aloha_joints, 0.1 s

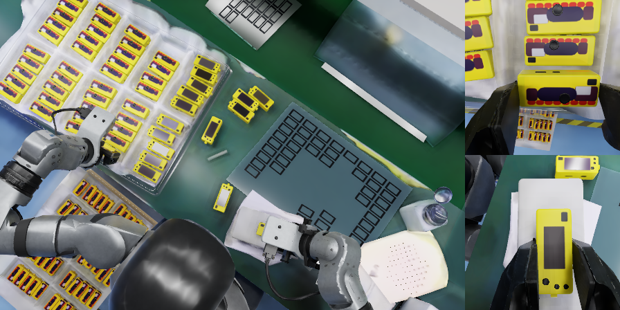R joints -39 -71 29 -43 29 39 67, 160 -76 96, -19 55 -81, 95 31 -1, 25. L joints 67 67 66 -31 -99 68 13, 90 323 48, 25 4 -97, 14 -99 -1, 60. Camera 117 -8 937, 14 11 -98, 59 -81 0
[1.174, 1.169, 1.159, -0.543, -1.735, 1.194, 0.235, 0.75, -0.679, -1.236, 0.510, -0.759, 0.509, 0.684, 1.168, 0.31]

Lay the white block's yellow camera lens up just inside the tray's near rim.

[1.160, 1.166, 1.122, -0.551, -1.708, 1.176, 0.231, 0.57, -0.664, -1.228, 0.529, -0.741, 0.483, 0.663, 1.161, 0.13]
